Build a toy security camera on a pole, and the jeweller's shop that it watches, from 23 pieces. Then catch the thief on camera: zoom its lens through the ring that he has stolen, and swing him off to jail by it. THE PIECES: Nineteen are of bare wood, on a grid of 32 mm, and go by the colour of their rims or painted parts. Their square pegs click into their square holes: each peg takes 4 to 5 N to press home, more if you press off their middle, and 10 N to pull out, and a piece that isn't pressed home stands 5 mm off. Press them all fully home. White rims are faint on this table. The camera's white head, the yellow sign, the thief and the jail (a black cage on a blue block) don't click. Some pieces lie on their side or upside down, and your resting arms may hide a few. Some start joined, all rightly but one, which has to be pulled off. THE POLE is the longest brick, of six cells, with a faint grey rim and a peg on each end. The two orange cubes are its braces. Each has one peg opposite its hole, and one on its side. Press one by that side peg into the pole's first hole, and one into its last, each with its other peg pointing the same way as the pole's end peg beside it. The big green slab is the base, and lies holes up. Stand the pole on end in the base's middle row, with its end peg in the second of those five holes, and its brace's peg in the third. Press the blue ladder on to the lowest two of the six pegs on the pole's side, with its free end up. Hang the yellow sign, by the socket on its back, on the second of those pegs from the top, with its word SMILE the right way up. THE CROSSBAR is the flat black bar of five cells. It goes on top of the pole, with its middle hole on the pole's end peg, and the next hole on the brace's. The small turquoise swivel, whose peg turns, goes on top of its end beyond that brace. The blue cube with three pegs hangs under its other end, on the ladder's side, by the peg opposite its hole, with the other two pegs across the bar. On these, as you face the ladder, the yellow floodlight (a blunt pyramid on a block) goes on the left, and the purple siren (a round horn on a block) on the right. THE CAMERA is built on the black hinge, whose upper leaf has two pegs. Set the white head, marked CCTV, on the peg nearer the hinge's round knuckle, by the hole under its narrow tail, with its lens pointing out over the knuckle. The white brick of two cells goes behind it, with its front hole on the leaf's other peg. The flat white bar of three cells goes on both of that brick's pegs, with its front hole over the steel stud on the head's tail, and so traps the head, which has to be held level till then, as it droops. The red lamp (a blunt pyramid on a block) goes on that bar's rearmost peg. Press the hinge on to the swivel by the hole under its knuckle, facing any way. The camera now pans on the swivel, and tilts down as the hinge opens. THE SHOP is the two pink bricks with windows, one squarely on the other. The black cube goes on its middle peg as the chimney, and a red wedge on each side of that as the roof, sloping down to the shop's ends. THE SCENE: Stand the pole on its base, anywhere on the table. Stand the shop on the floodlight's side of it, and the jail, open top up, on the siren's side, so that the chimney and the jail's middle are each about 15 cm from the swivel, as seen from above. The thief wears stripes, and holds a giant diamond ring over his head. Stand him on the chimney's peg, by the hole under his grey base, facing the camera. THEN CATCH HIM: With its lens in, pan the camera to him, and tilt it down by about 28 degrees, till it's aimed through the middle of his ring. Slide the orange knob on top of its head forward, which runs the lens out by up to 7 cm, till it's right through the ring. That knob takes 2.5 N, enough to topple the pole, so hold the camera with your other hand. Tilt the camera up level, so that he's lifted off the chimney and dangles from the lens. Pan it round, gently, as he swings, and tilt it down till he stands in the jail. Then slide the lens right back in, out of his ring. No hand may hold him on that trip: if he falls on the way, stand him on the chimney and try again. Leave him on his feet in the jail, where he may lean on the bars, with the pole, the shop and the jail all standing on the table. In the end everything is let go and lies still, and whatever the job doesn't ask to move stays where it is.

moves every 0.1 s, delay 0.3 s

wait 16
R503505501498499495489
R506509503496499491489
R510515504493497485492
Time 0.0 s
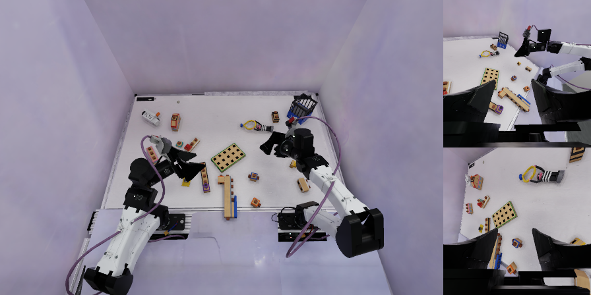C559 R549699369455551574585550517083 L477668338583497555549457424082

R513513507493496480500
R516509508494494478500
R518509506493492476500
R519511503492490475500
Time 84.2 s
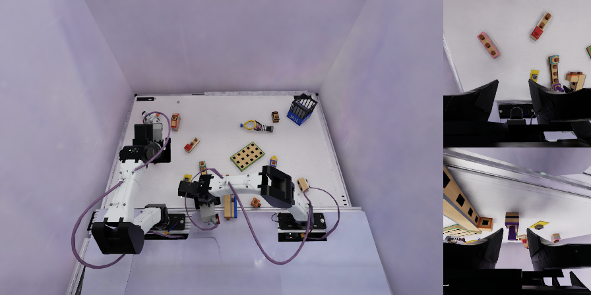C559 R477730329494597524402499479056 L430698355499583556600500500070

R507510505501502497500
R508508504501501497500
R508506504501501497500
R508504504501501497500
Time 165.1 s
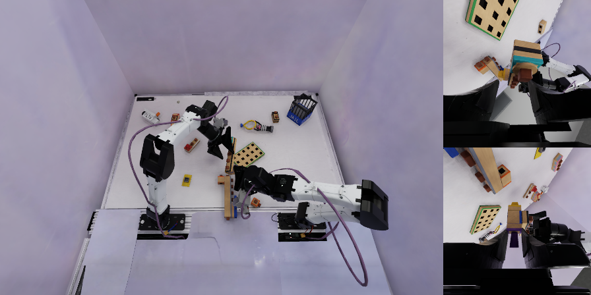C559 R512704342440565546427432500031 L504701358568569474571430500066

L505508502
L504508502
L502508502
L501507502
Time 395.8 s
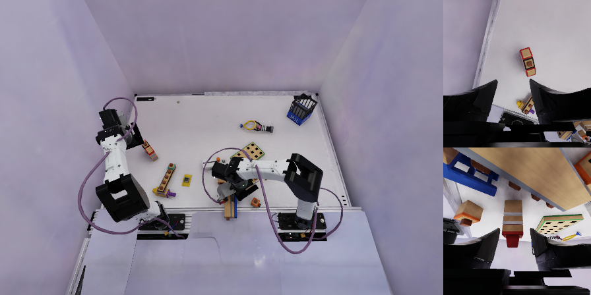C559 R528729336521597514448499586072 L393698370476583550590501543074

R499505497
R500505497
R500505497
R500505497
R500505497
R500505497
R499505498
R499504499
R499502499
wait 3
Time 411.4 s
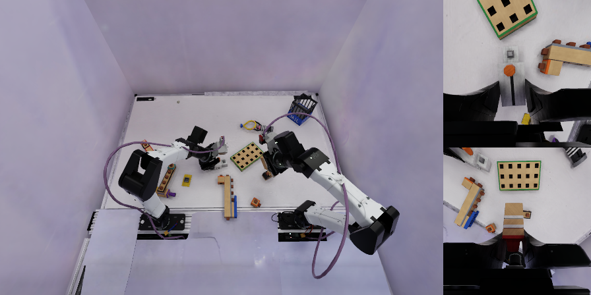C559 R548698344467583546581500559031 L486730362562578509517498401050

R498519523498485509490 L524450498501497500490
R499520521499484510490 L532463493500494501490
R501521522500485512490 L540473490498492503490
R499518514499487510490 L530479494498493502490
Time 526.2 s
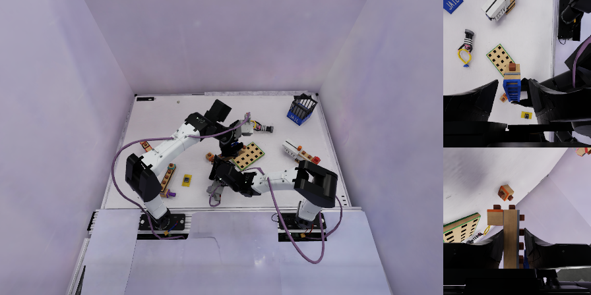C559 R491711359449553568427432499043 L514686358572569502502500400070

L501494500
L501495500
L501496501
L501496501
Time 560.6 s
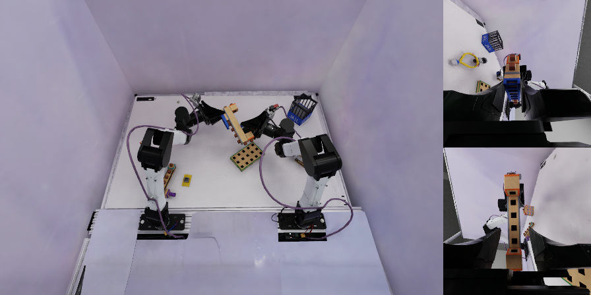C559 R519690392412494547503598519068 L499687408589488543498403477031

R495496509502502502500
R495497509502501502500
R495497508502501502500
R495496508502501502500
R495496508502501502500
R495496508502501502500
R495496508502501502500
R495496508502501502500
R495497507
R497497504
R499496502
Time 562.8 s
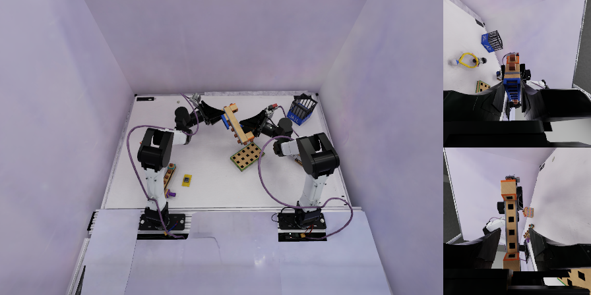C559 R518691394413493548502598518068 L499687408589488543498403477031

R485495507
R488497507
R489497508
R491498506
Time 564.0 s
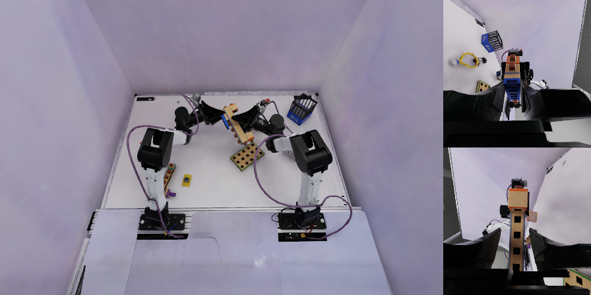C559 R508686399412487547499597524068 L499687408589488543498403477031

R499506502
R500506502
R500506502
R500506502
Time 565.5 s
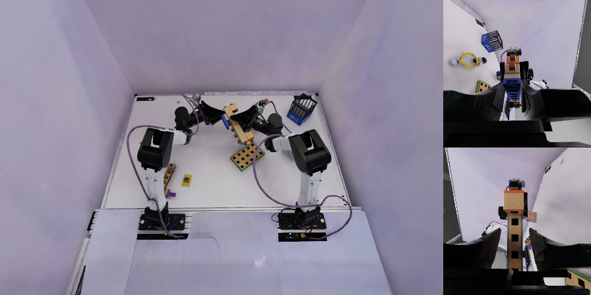C559 R507688400413490548500598521068 L499687408589488543498403478031

R500498500501499500468
R500498500501499500469
R500498500501499500469
hold
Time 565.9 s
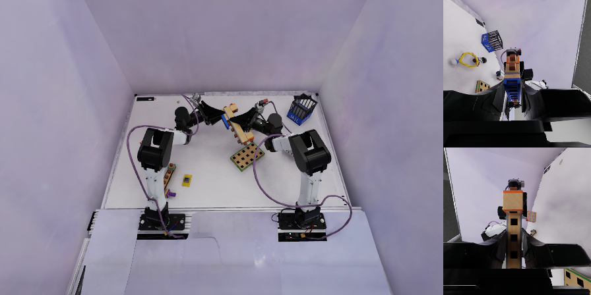C559 R507688400413490548500598521032 L499687408589488543498402478031

hold
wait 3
R500498499
hold
hold
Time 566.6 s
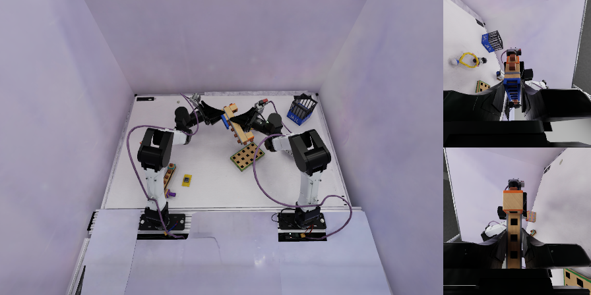C559 R507688400413490547500598521032 L499687408589488543498402478031

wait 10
L500500500500500500532
L500500500500500500532
L500500500500500500530
hold
hold
hold
hold
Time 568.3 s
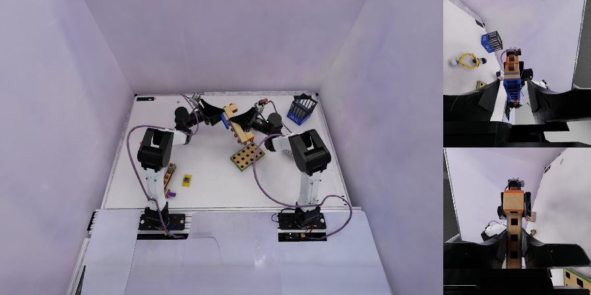C559 R507688400412490547500598521031 L499686408589488543498403477062

L496501497500501501500
L491501494
L487501490501502500500
L482499488503502500500
L477494490504501500500
L475492491504500499500
L475491491503499499500
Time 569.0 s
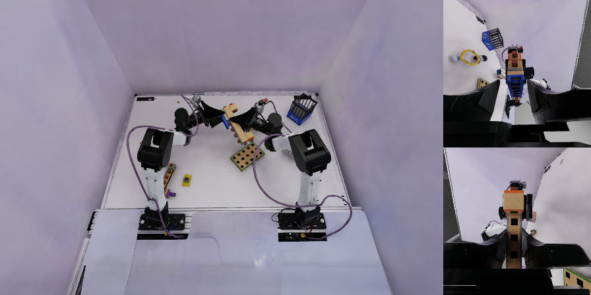C559 R507688400412490547500598521031 L498689406590489542498402479062

L477492491
L480493491
L485492494502499499500
L487492495
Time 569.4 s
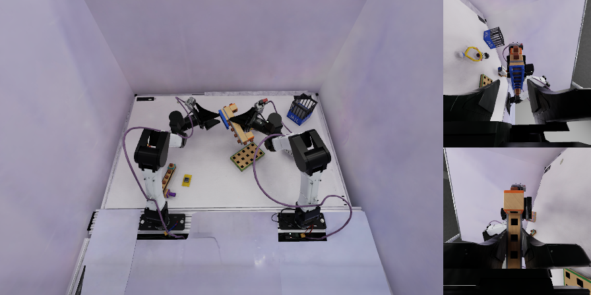C559 R507688400412490547500598521031 L492690404590489542498402478062

L488492496
L487493496501499500500
L486494496
L486494496500498500500
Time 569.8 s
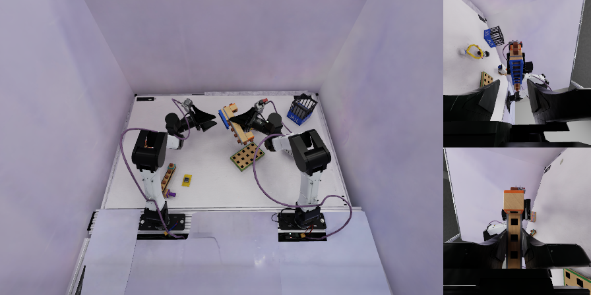C559 R507688400412490547500598521031 L489690402590489541498402478062

L488494497
L491494498
L493494499
L494494500
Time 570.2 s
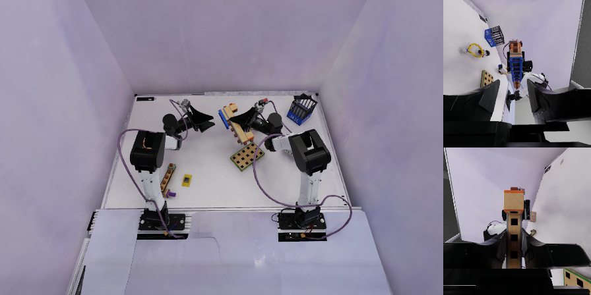C559 R507688400412490547500598522031 L486690401590489542498402478062

L494494500
L494494500
L494494500
L494494500
L494494500
L494494500
L495494500
L497496500
hold
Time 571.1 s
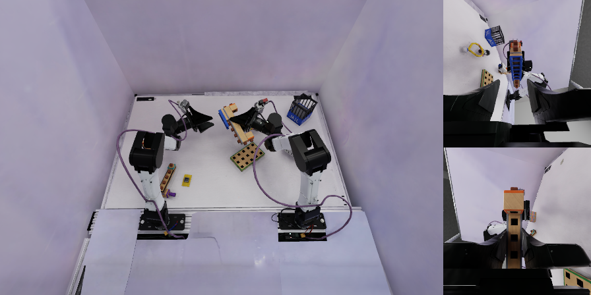C559 R507688400412490547500598522031 L485690400590489542498402479062

hold
hold
hold
R499505505496501498490 L503498497502499503500
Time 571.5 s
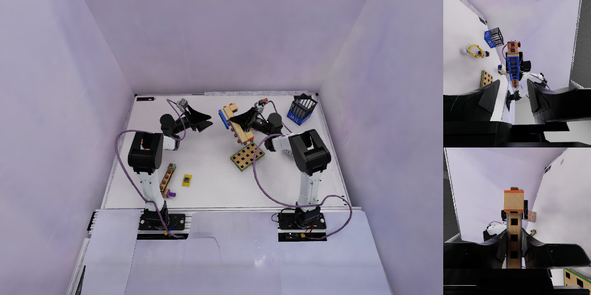C559 R507688400412490547500598522031 L484688400590488543498403477062

R497511511492501496490 L507495494504497506500
R496518517486502493490 L511491488507495511500
R495523523482503491490 L514489485510494514500
R495528524479503489490 L515494481511494518500
R496534524477503487490 L516504478510494521500
R497540521475503486490 L512517475508494523500
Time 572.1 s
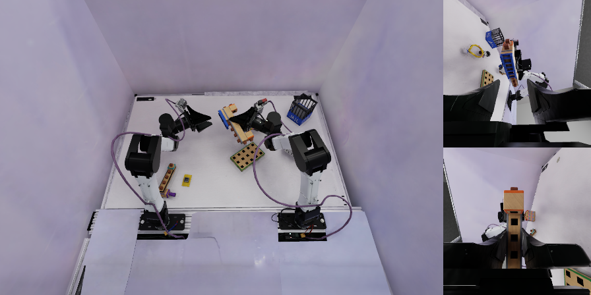C559 R506689401412495547502599516031 L484685397589491545503404473062

R499543518474503485490 L509524473507494525500
R500544512473503485490 L505530469507496527500
R502542508473503484490 L503533466507497529500
R503540503474502484490 L501539466507499530500
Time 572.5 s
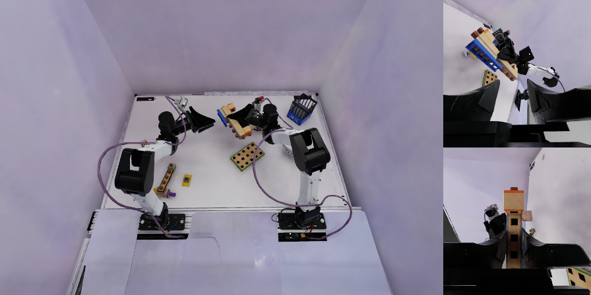C559 R505693406413508548509600501031 L487679390588497547517410461062

R505537499474501485490 L500544467507501531500
R506536494474500485490 L503551475506503532500
R507535490473499485490 L505556482506504532500
R508533485473499484490 L506556486506506532500
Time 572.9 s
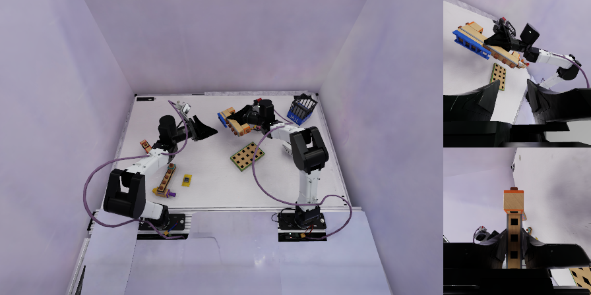C559 R505701410417531546522595476031 L489682377586512550540423450062

R510530481473499485490 L505553488507507532500
R511527476473498485490 L503548488508509531500
R513524473473497485490 L502543489509510530500
R513521469472497485490 L501538489509512529500
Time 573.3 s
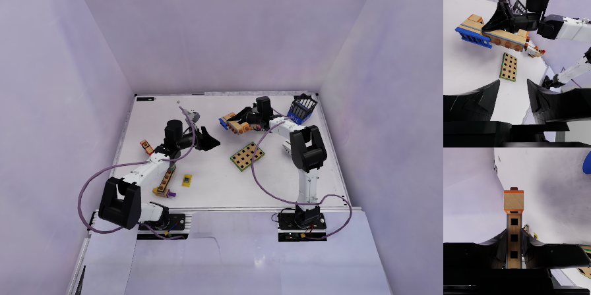C559 R506707409422549538532585457031 L490693371582530549556440443062

R515519465472497485490 L500534490509513529500
R516516460471496485490 L499530491509513527500
R517513457470496486490 L499526492509513526500
R518509454470496486490 L498523492508513523500
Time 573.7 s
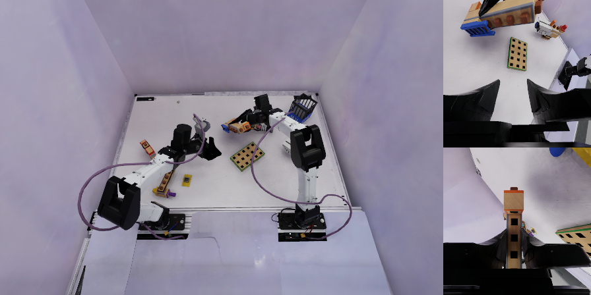C559 R508710406427562528540572444031 L491702366577545545563458434062

R519506450469495486490 L498520493507513522500
R520501448469495486490 L498517495506512519500
R520497447468495487490 L498515495505511518500
R521494445469495488490 L499513495504510515500
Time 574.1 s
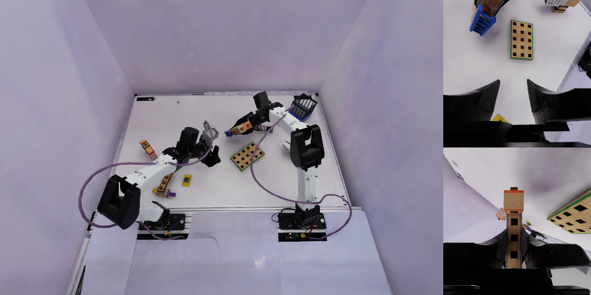C559 R512711397435575512549553430031 L490710362570559540561480423062

R521492445469495488490 L500511496503509514500
R520490446470495489490 L501509497503508511500
R518488448471495490490 L502507499502507510500
R517492450473496490490 L502505500501505507500
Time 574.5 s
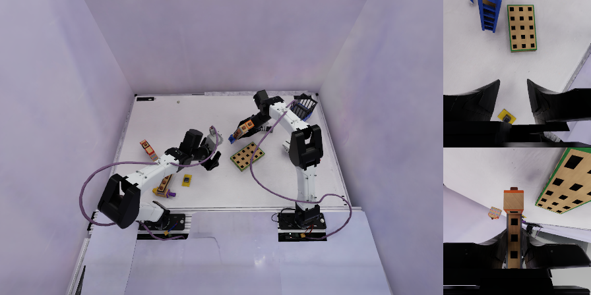C559 R516708388443582495555533423031 L489714359565566537556492417062

R517496452473496491490 L503504501500504506500
R514499460477497493490 L504503501500503504500
R511504468481497495490 L505502501499503504500
R508507473484497496490 L506502501499503503500
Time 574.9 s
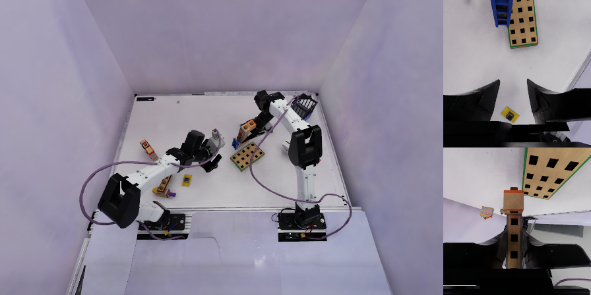C559 R519705380449584481558517421031 L488715358562570536552498415062

R507510475486498496490 L506502501499503503500
R507512475486498496490 L506502501499503503500
R507512476486498496490 L506502501499503503500
R506510480488498497490 L506502501499503503500
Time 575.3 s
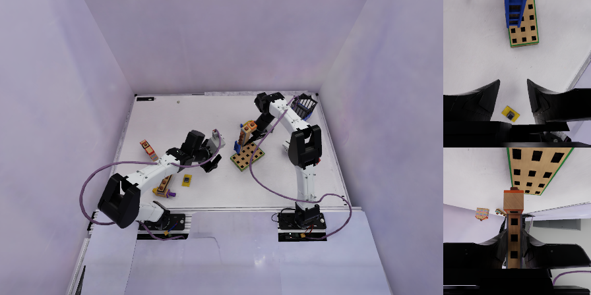C559 R521705377452584475560510420031 L488715358561570536552499415062

R506510482489498498490 L506502501499503503500
R506513481488498498490 L506501501499503503500
R506512480488498498490 L505501501499502502500
R505509480488498498490 L502501500
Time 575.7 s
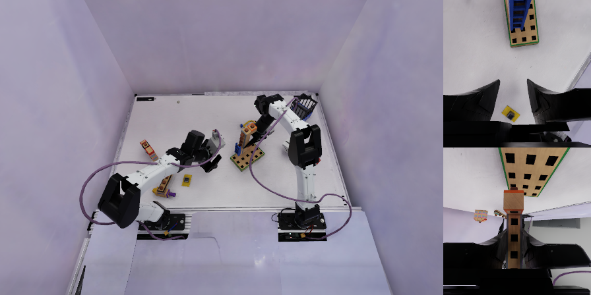C559 R521707375453584473560508420031 L487715358561570536552499415062

R505506481488499498490
R505504481488499498490
R505504481488499498490
R505504480488499498490
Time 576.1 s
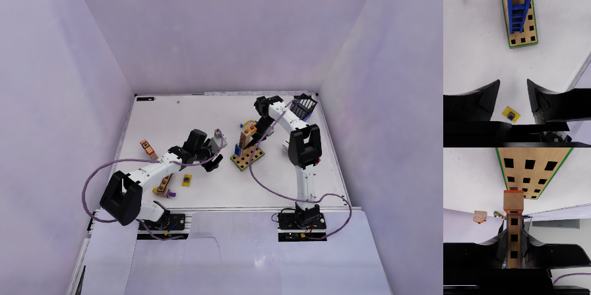C559 R521710375453584472560507420031 L489715359561571535550499414062

R505504480488498498490
R505504480488498498490
R505503480488499498490
R505503480488499498490
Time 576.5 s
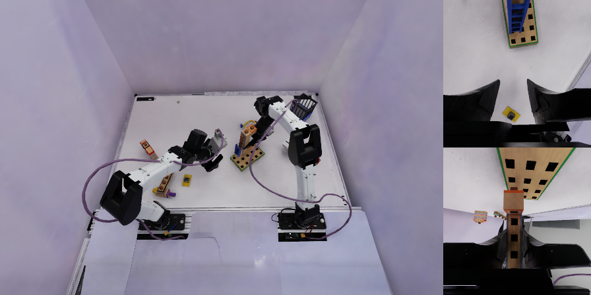C559 R521710375453584473560508420031 L489715359561572534550499414062

R505503480488499498490
R505502480488499498490
R505502480488499498490
R504501481488499498490
R504501481489499498490
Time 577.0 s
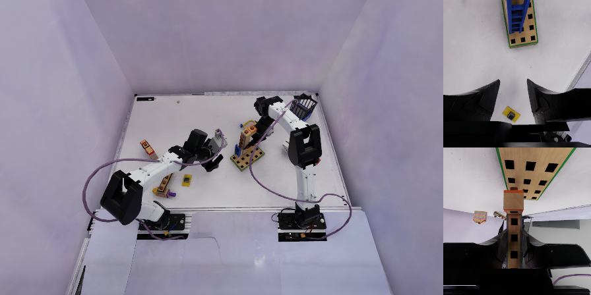C559 R521710375453584473560508420031 L489716359560572534550499413062

R504501481489499498490
R505501482489499498490
R505500482489499498490
R505500482489499498490
R504500482489499498490
R504500482489499498490
R504500482489499498490
R505500482489499498490
R505500482489499498490
R505500483489499498490
R504499484490499498490
R504499484490499499490
R503498484491499499490
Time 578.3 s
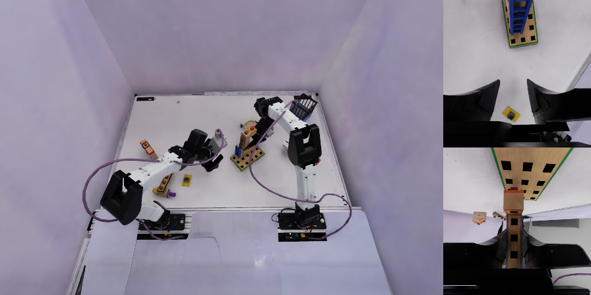C559 R522711374454584471560506421031 L489716359560572534550499413062

R503497485491499499490
R503497484491499499490
R503500485489499499490
R502505484485499499490
R502507484484499499490
R501503485485500499490
R500495487489500500490
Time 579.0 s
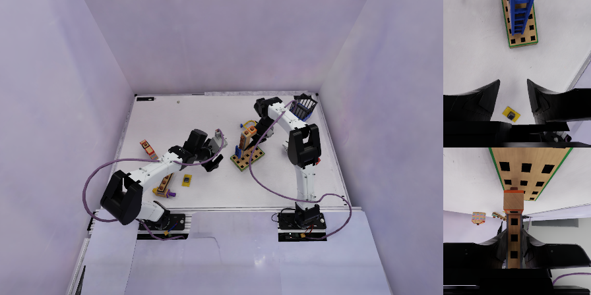C559 R522712374454584470561505421031 L489716359560572534550499413062

R500489488492500501490
R501489489492500501490
R501489489492500500490
R500489489492500500490
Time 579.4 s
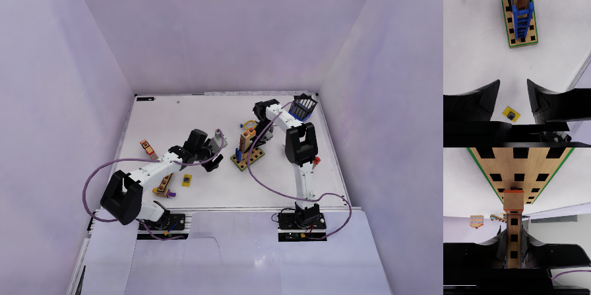C559 R522716373455582464561498421031 L489716359560572534550499413062

R500489488492500500490
R501490488492500500490
R501491488492500500490
R501491488492500500490
R501491488492500500490
R501491488492500500490
R501491488492500500490
R501491489492500500490
R501492491493500501490
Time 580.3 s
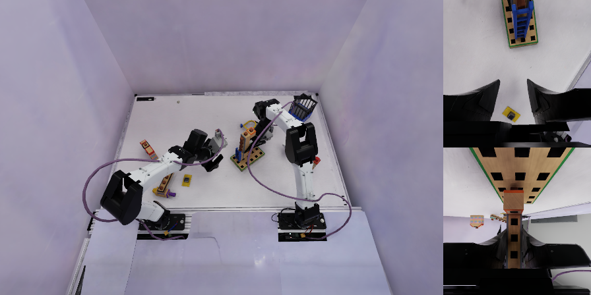C559 R522716373455582464561498421031 L489716359560572534550499413062

R500494492495500501490
R500496493496500501490
R500497494496500500490
R500497494496500500490
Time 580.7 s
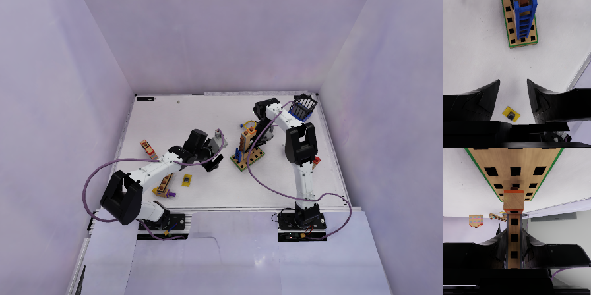C559 R522714372456581461561496421031 L489716359560572534550499413062

R500497494496501500490
R500497495496501500490
R501497495497501500490
R500497495497501500490
R500497495497501500490
R500497495496500500490
R501497495497501500490
R500498494498501500490
R500500494500501500490
R500501493501500500490
R500501494502501501490
R499496496
R499494497503500500490
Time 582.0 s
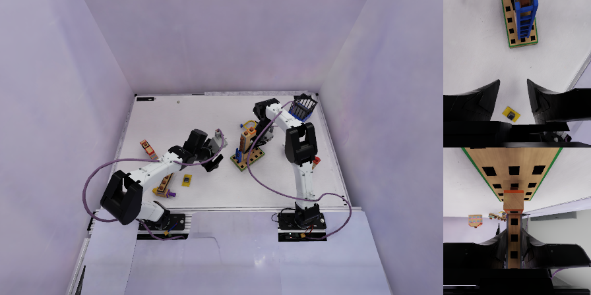C559 R522715371456580460561495421031 L489716359560572534550499413062

R500494497
R500494498
R500494498
R500494498
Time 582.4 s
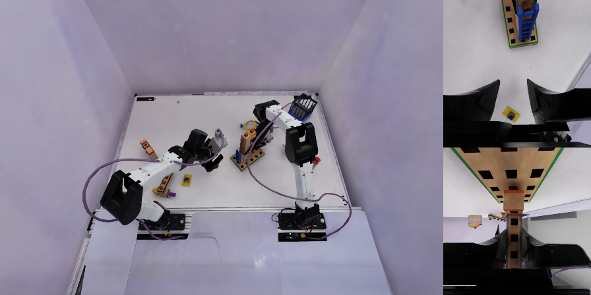C559 R522716370455580460561495421031 L489716359560572534550499413062

R500494498
R500494498
R500494498
R500495497
R500495497
R500497498
hold
R501501499
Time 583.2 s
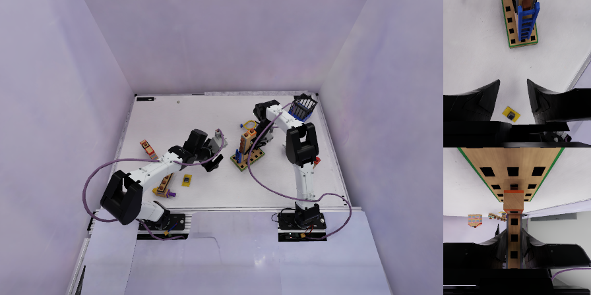C559 R522715370454580462562497421031 L489716359560572534550499413062

R501501499
R501501499
R501501499
R501501499
R501501499
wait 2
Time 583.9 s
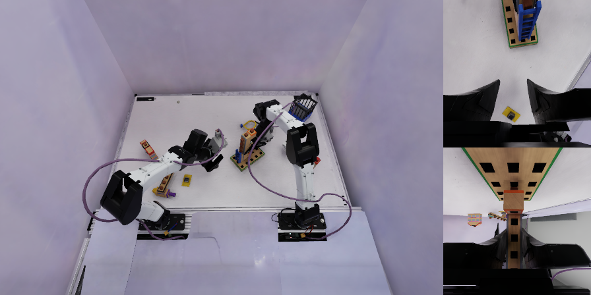C559 R522715370454581462562498421031 L489716359560572534550499413062

hold
hold
R500500499
R500501500
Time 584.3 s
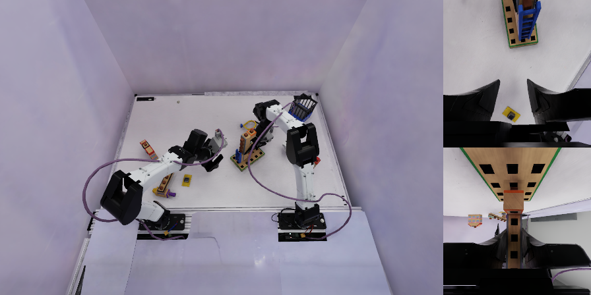C559 R522715370455581462561497421031 L489716359560572534550499413062

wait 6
R500501501
R500501502
hold
R500501502
hold
hold
hold
hold
hold
R501503500
R501503500
R501503500
R501503500
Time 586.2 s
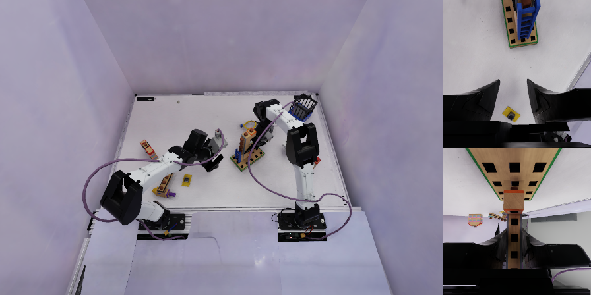C559 R522714371455581463561498421031 L489716359560572534550499413062

R501503500
R501503500
R501503500
R501504500
R501504500
R500503500
R500502500
hold
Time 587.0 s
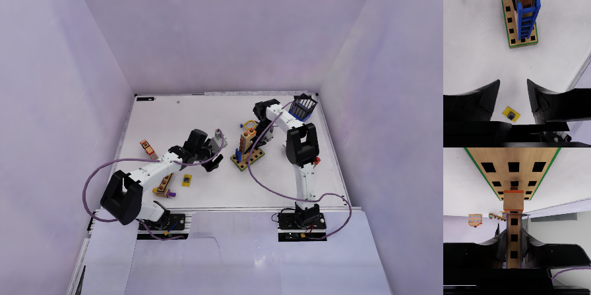C559 R522714371455581462561497421031 L489716359560572534550499413062

R500502500
R501502500
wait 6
R500504500
R500506501498500499490
R500508500
R501510500497500499490
R501508500
R501509500497500499490
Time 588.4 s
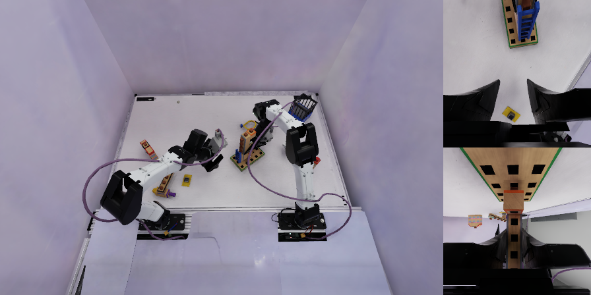C559 R522715371456581461561496421031 L489716359560572534550499413062

R500509500
R500509500
R500505499
R501503500
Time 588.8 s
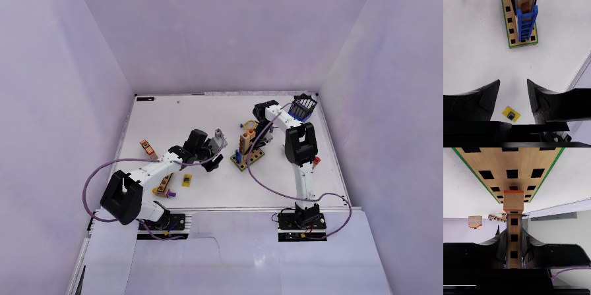C559 R522717371456580460561494421031 L489716359560572534550499413062

R501503500
R501503500
R501503499
R501503499
R501503499
R501503499
R501503499
R501503499
R501503500
R501503499
R501503500
R501503499
R501503499
R501503499
R501503499
R501503499
R501503499
R501503499
R501503500
R501503499
R504510500504499498490
R508518500508499497490
R511525502508498495490
R513530504509497492490
R514533506507497489490
